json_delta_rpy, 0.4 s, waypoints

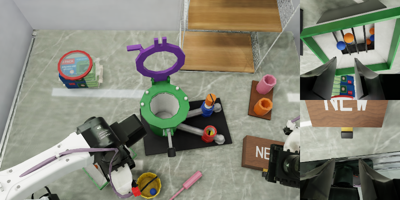R 132 -344 108, 24 -4 -97, -16 -99 0, 44. L 179 142 123, -2 1 -100, -55 84 2, 31. Camera 6 -4 869, 43 5 -90, 5 -100 -3

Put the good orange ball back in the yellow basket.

{"left": {"position": {"x": -8.9, "y": 1.7, "z": -21.2}, "rotation": {"roll": -0.8, "pitch": 1.6, "yaw": -2.2}}}
